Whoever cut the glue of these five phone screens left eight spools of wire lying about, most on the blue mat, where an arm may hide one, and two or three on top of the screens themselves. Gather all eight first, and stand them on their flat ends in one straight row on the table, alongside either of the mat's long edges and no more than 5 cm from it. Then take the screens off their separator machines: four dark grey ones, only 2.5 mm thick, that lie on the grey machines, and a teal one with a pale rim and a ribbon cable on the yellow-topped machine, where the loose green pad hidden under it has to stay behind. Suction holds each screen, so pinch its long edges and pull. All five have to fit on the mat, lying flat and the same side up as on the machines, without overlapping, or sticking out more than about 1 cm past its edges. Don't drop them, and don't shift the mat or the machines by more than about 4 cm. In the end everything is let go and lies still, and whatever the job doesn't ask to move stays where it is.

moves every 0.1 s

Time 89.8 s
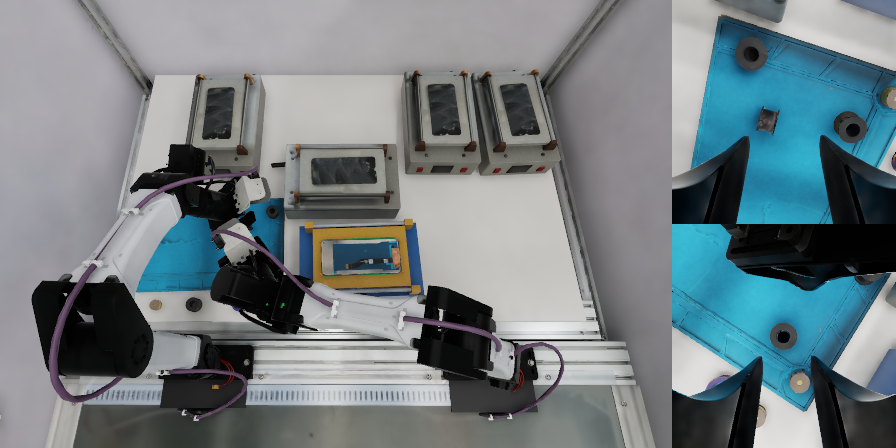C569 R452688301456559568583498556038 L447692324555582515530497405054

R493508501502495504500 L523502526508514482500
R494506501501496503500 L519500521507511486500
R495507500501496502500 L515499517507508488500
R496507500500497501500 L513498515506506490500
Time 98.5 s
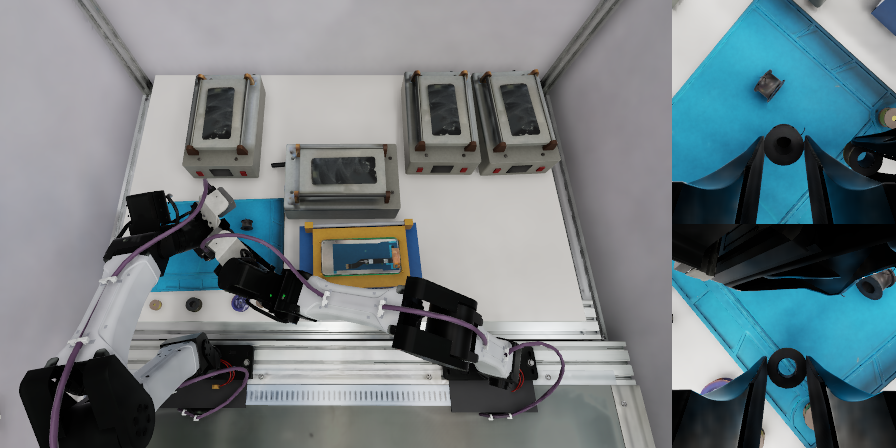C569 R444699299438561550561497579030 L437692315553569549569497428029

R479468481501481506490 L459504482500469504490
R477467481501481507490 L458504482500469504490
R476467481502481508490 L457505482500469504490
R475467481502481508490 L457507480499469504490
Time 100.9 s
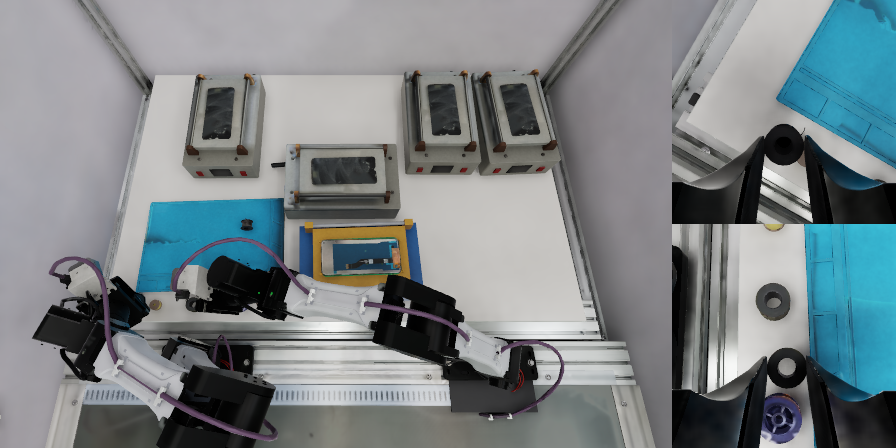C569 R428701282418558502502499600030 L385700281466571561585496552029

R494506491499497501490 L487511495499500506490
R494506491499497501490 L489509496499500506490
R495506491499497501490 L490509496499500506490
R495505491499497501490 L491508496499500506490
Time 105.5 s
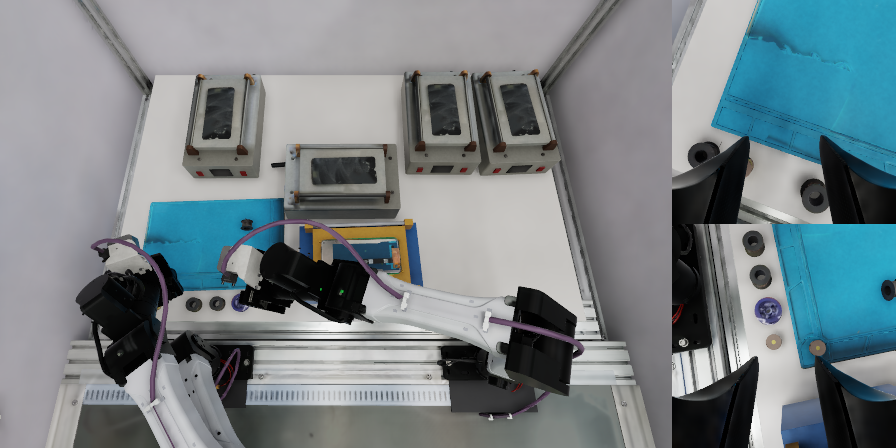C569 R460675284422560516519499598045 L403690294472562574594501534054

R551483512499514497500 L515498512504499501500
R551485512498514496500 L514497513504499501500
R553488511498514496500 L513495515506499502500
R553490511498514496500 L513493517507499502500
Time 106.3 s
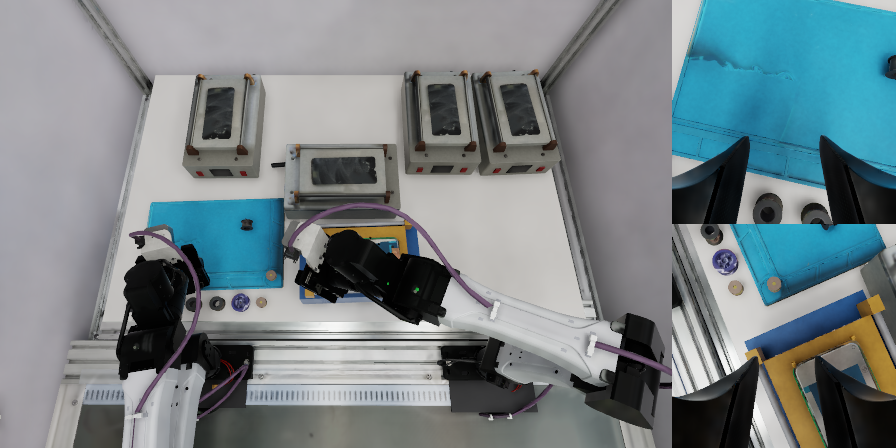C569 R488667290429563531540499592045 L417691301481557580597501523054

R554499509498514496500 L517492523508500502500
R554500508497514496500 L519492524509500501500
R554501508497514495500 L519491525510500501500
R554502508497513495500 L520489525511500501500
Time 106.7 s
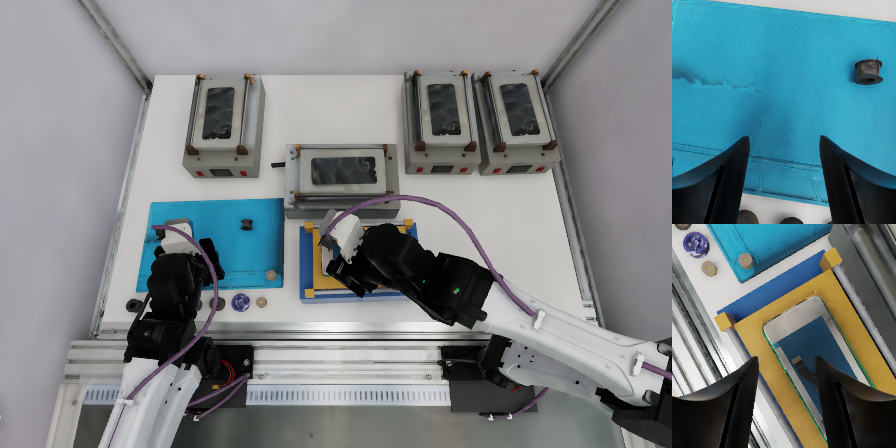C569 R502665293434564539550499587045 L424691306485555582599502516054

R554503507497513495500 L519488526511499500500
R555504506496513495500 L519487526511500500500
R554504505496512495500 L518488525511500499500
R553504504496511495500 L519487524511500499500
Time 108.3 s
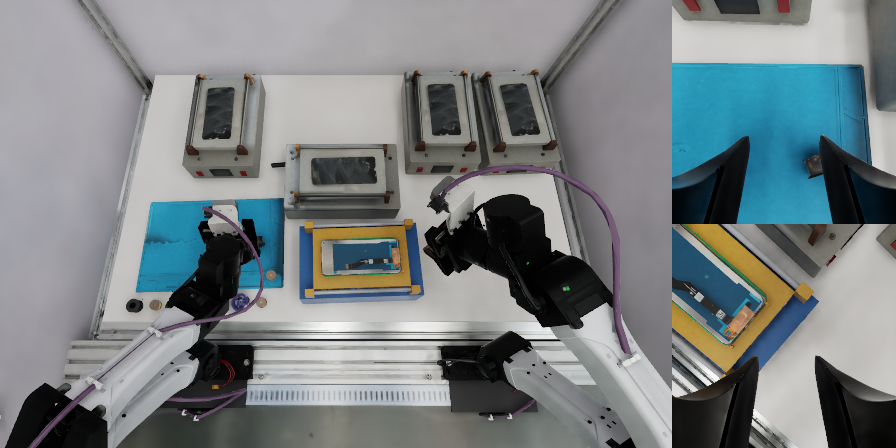C569 R544662302452569554574498567045 L443693320494544590600502505054

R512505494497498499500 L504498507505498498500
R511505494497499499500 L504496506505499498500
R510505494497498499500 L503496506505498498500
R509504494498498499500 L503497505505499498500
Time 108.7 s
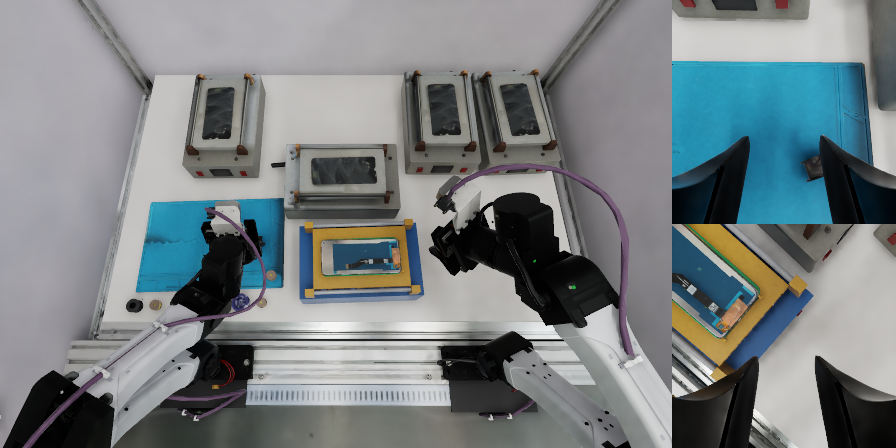C569 R547662302452570554574498568045 L443695321494544590600503505054

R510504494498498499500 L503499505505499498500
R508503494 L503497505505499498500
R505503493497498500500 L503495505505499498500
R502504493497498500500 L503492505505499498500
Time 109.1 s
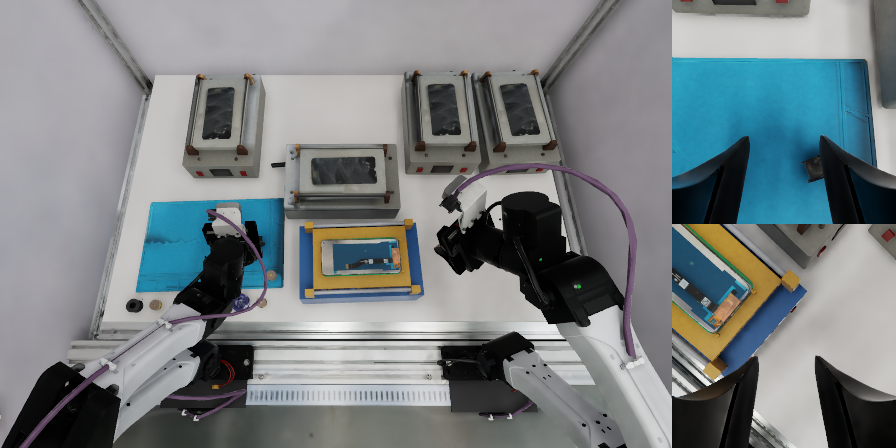C569 R549662302452570554573498568045 L443696321494544590600502505054

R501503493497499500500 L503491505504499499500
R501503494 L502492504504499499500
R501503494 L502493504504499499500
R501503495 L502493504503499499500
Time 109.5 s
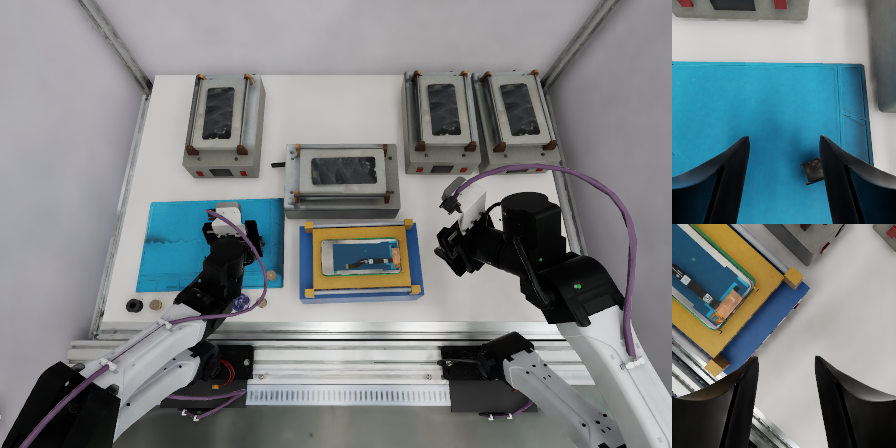C569 R549663301452570552573499568045 L444695321494542591600502505054

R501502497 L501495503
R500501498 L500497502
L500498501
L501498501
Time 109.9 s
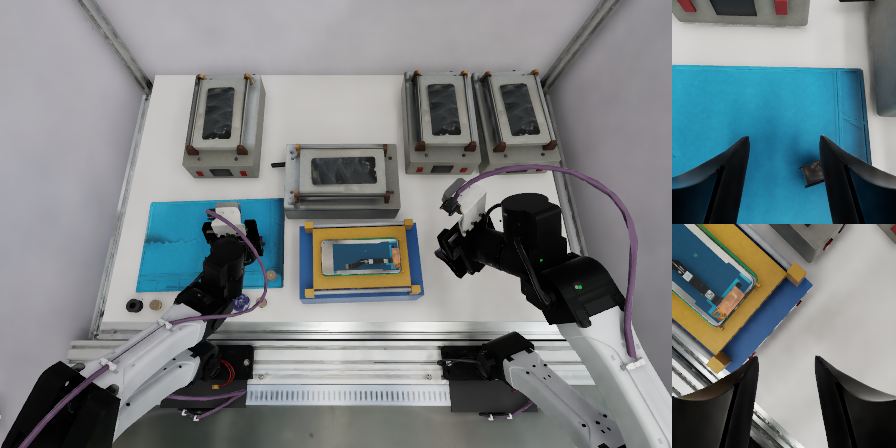C569 R549663301452571552573500568045 L443695322494541591600501506054

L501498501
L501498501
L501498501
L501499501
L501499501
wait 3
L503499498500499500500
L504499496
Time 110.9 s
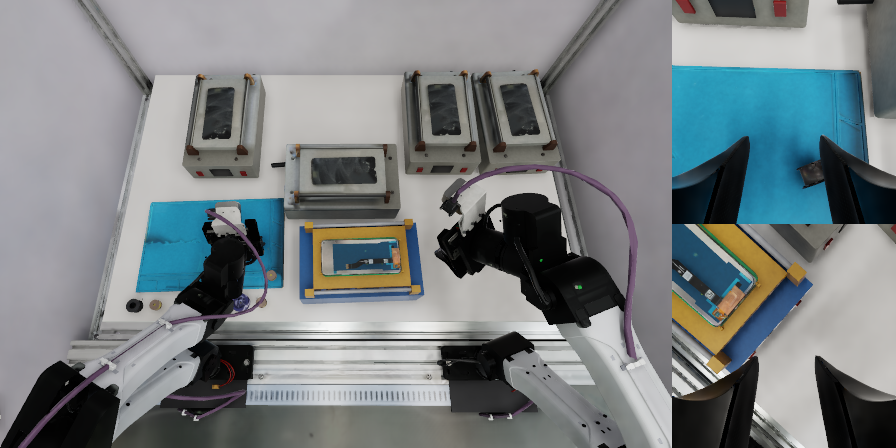C569 R549663301452571551573500568045 L444694322494540591600501506054

L508500490500494500500
L508501486500490500500
L508501482500486500500
L503503482499483501500
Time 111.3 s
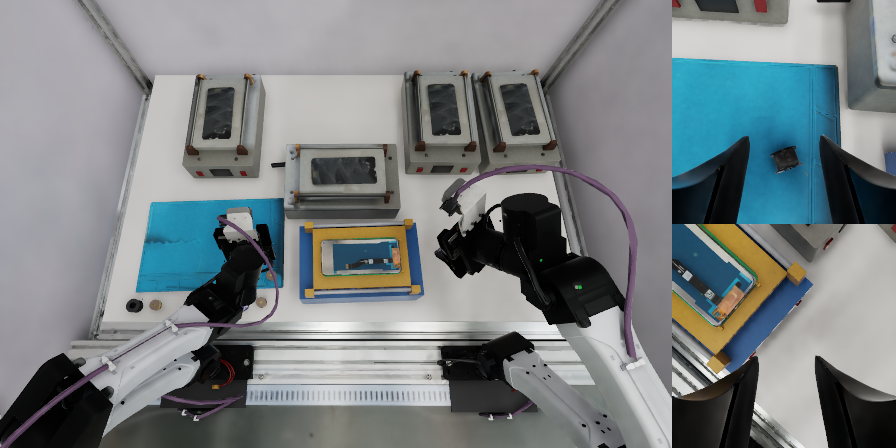C569 R549663301452571551573500568045 L451693318492539592600499509054

L495504485498483502500
L491505487498483502500
L489506487498485502500
L491505487499486503500
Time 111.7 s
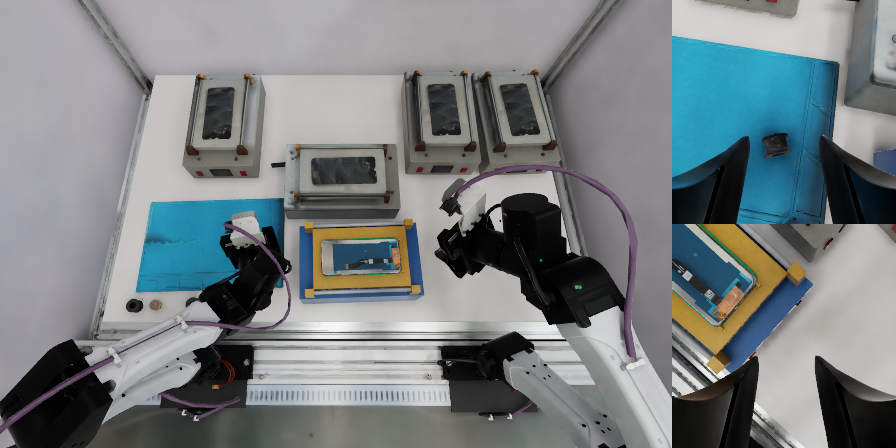C569 R549663301452571551573500568045 L453693315482540590598498521054

L492505488499489503500
L491505489499491504500
L491504489499492504500
L493504489499493504500
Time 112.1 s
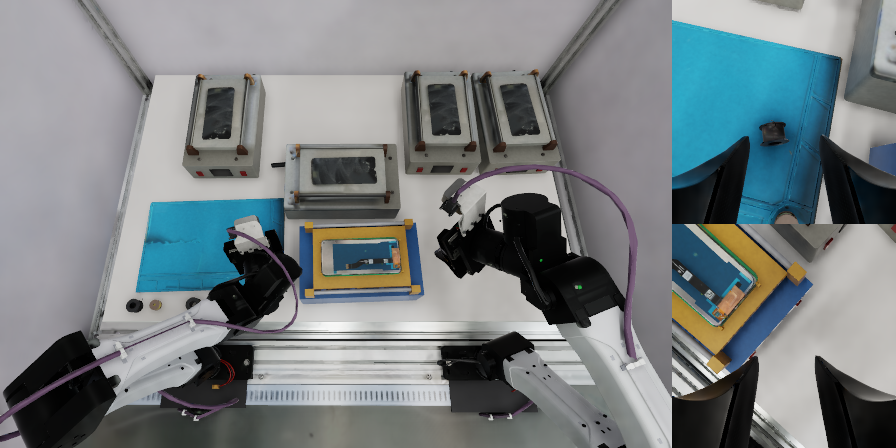C569 R549663301452571551573500568045 L454693313477540589596497526054

L493503491499494504500
L490503493499495504500
L487503495499495505500
L488503496499496505500
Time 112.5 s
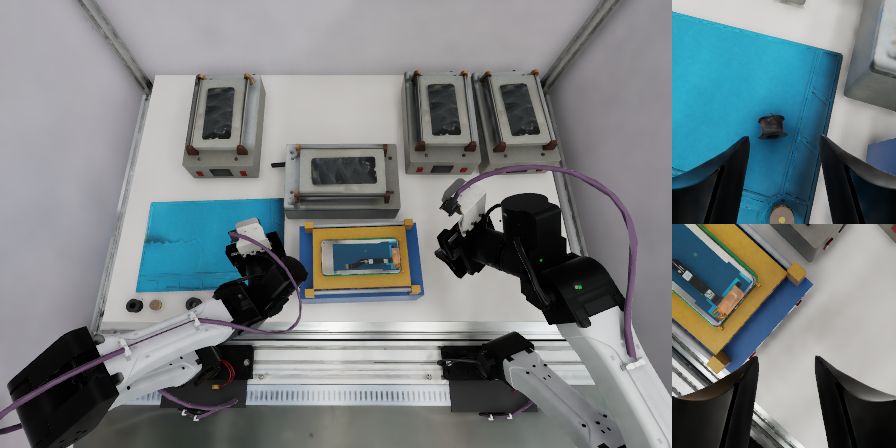C569 R549663301452571551573500568045 L455694312475541588596497529054

L489502497499497505500
L490502497499498505500
L491502497499498505500
L493501498500499503500
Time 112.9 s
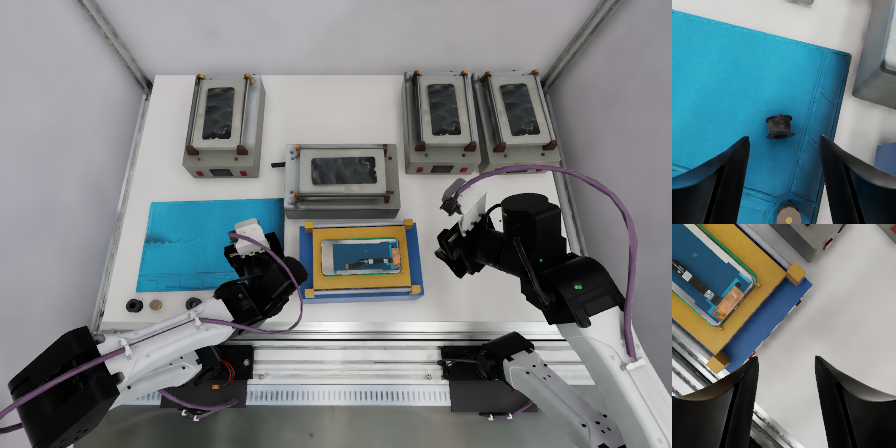C569 R549663301452571552573500568045 L453694311472540587595500531054

L496501499
L498501499
hold
hold
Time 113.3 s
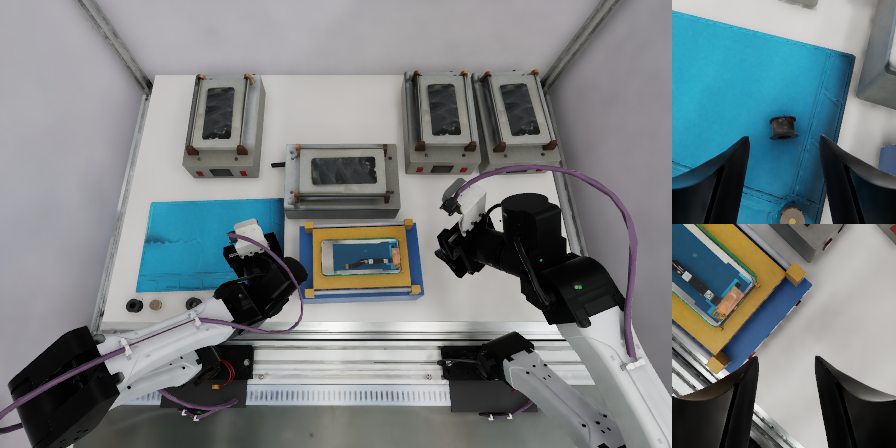C569 R549663301452571552573500568045 L453694311471540587595500531054

L499501499
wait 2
L499502499
L499502499
hold
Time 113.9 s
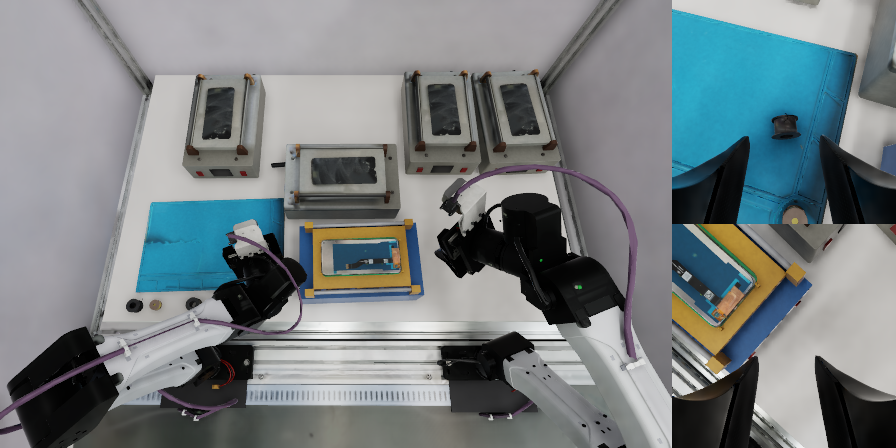C569 R549663301452571552573500568045 L452694311471540587595501531054

hold
hold
hold
L500502502
L499505504
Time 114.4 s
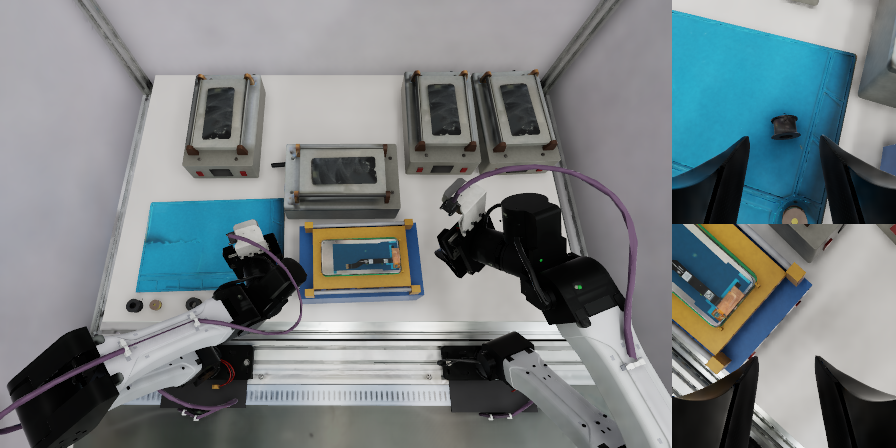C569 R549663301452571552573500568045 L452694311471539587595500531054

L498510508
L498515511
L499514510
L501514510
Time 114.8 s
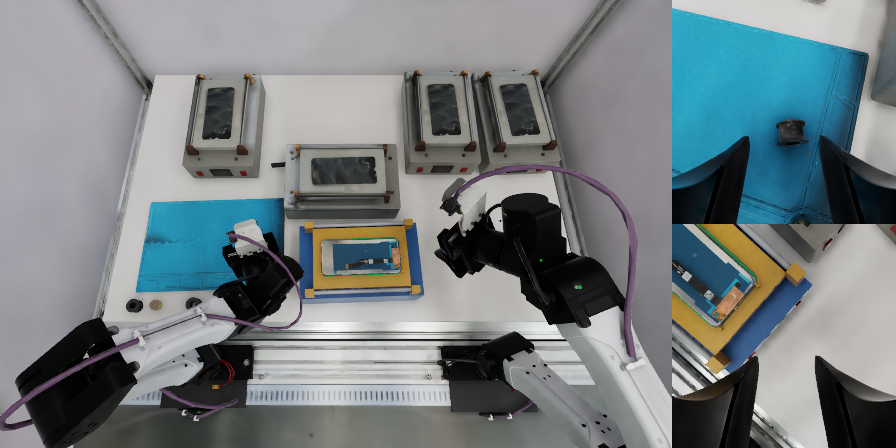C569 R549663301452571552573500568045 L450698313470539587595503532054

L504511509499501498500
L503512508
L503513507
L503512505
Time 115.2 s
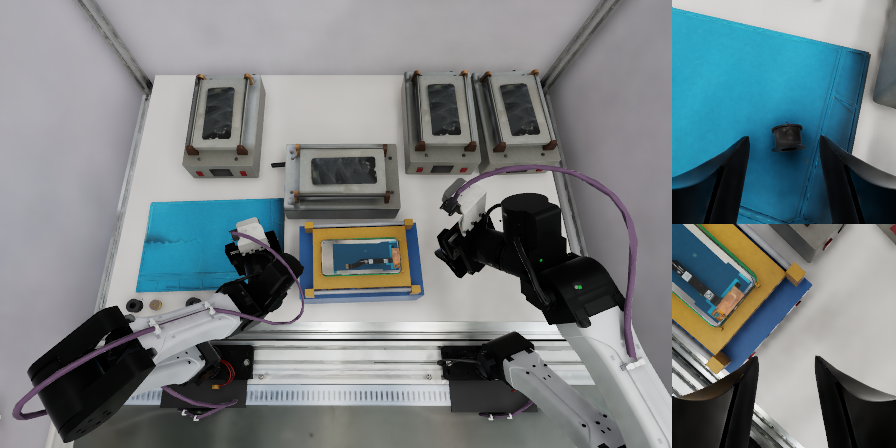C569 R549663301452571552573500568045 L451701315470539587595503532054

L502512505
L502509504
L502509504
L502509504
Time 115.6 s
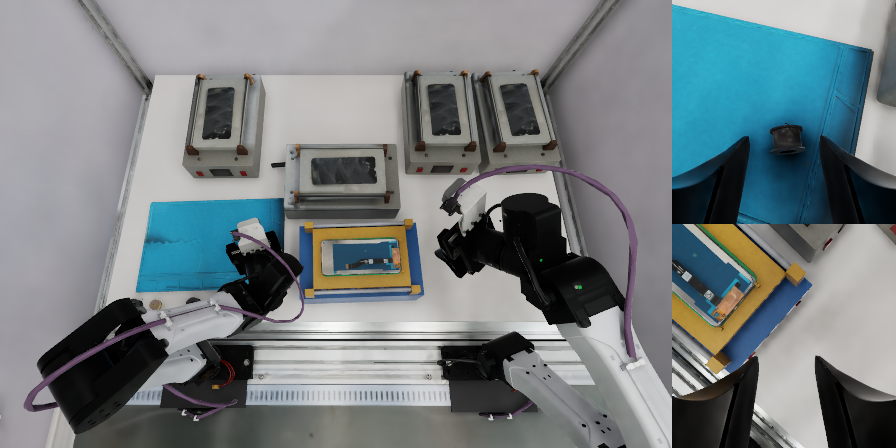C569 R549663301452571552573500568045 L451703315470539587595502532054

L502509503
L501508502
L502505502
L502503502
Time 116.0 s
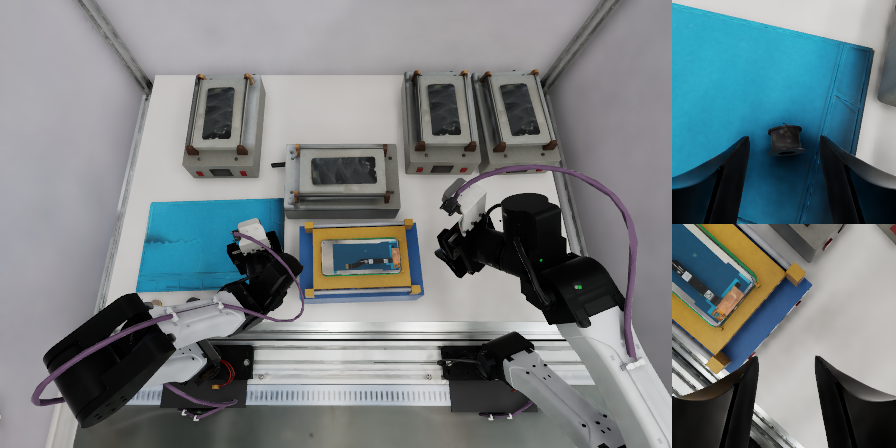C569 R549663301452571552573500568045 L451704316470539587595502531054

L501504501
L501504501
L501504501
L501503500
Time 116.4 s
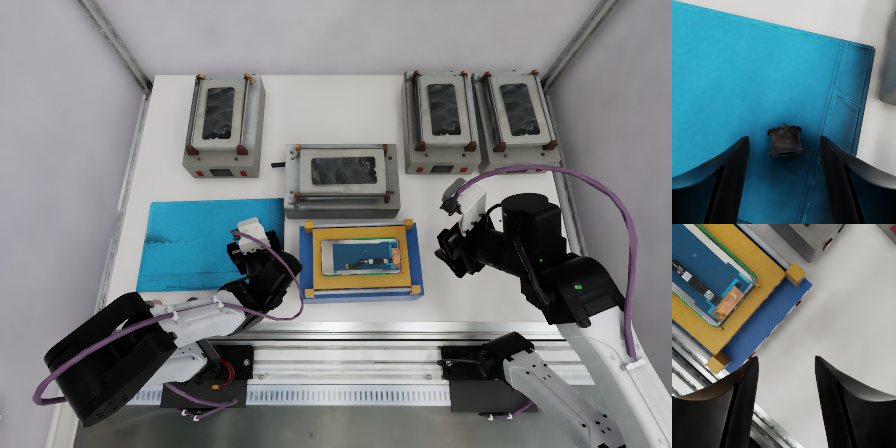C569 R549663301452571552573500568045 L451704316471540587595502531054

L501501500
hold
hold
L500499501501499499460
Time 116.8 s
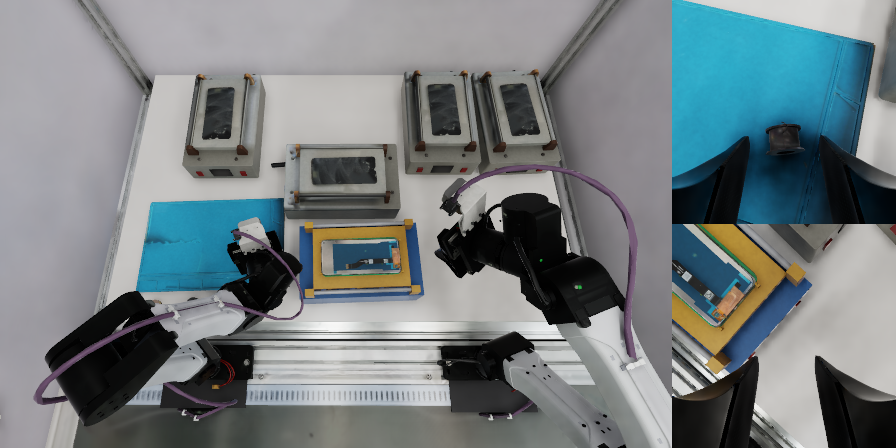C569 R549663301452571552573500568045 L451705316471541587595501531049

L500499501501499499460
L500499501501499499460
L500499500500500500470
L500499500500500500470
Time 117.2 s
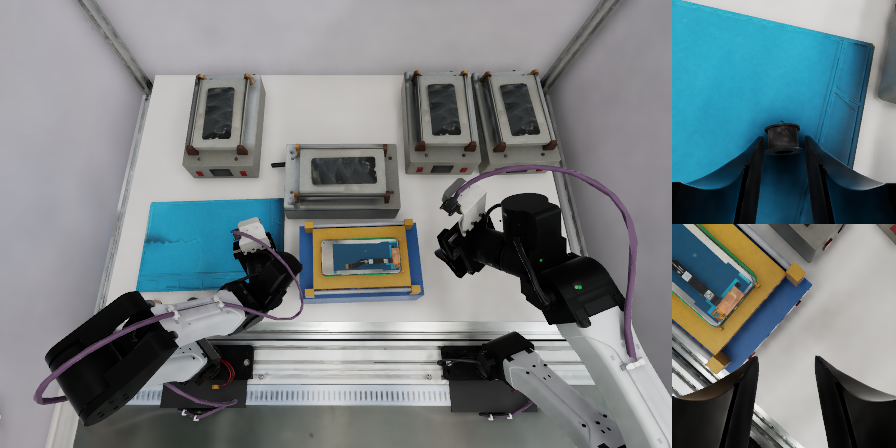C569 R549663301452571552573499568045 L451705316471541587595501531030

L500499500500500500470
L500497500
L500494500
L500484500
L500474500
L497466498498502499490
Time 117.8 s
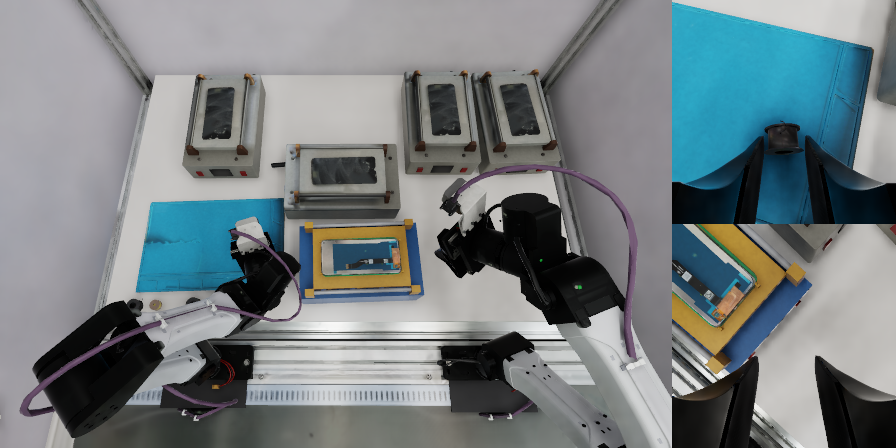C569 R549663301452571552573499568045 L450701315472540587595500531030

L494464496495505498490
L487475489489509499490
L483486484483514501490
L485497481479518502490
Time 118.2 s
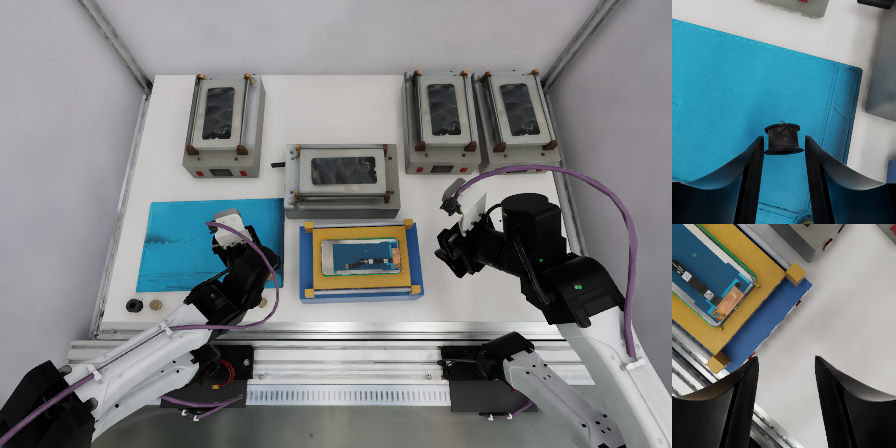C569 R549663301452571552573499568045 L446691314478546586596495527030

L488502481477521502490
L492504481476523502490
L494503481477525501490
L495502480477526501490
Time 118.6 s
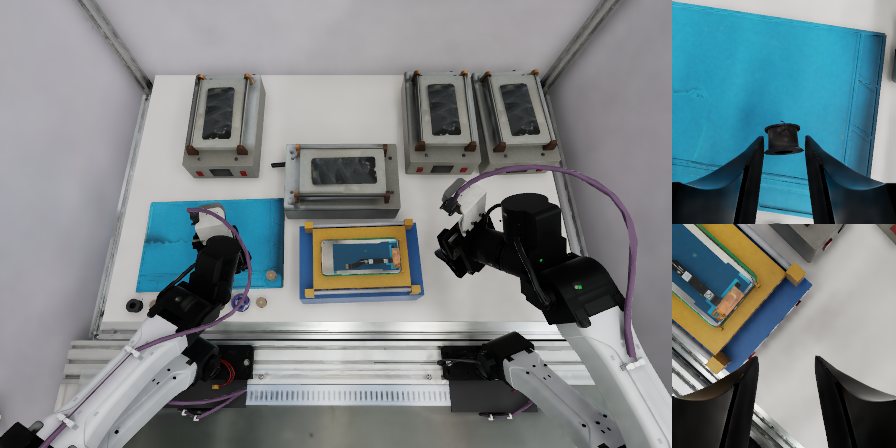C569 R549663301452571552573500568045 L439691310488562578599499516030

L496502479477527501490
L497500479477528501490
L497498479478529500490
L495499479478529501490
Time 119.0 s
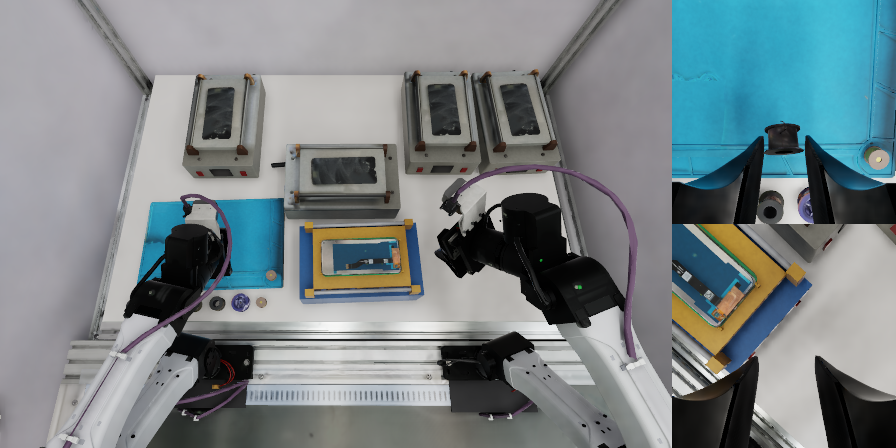C569 R549663301452571552573499568045 L433692305499577564600502499030

L494500479478529501490
L494500478478529502490
L494498479479529502490
L493497479480528503490
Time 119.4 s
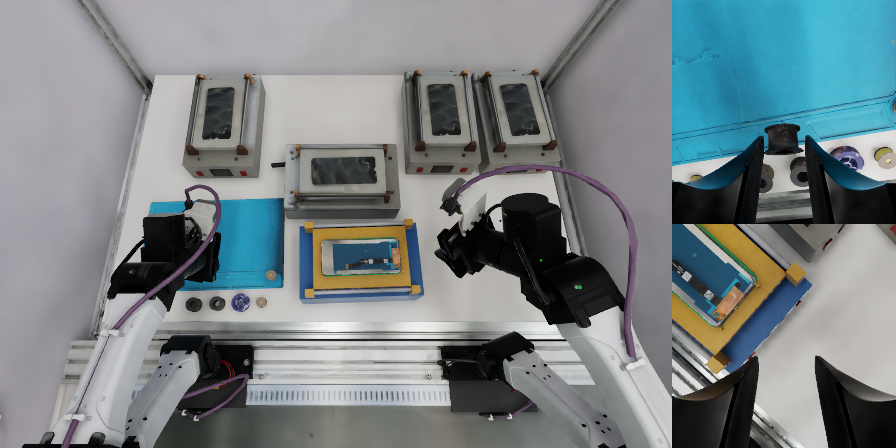C569 R549663301452571552573499568045 L428693299507589544598503479030

L491497479480527504490
L489497479480527505490
L488497479480526505490
L487497479481525506490
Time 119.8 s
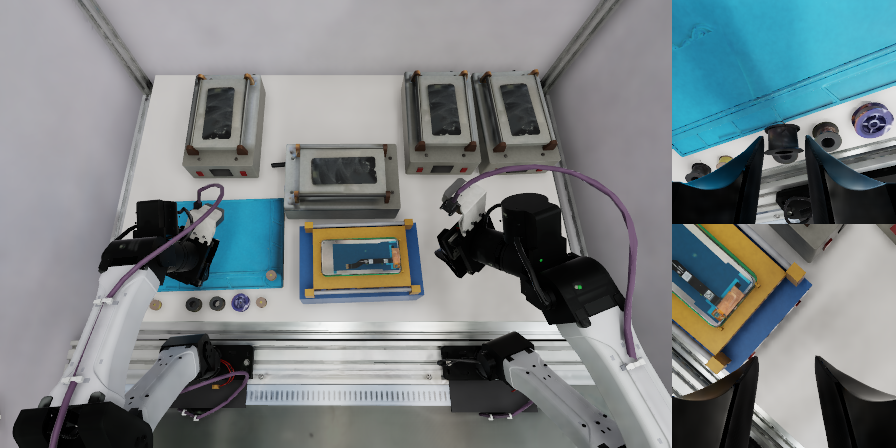C569 R550663301452571552573499568045 L423694295508597523591503459030

L485498478481524507490
L483497478482523509490
L480497478482523511490
L479497478482522512490
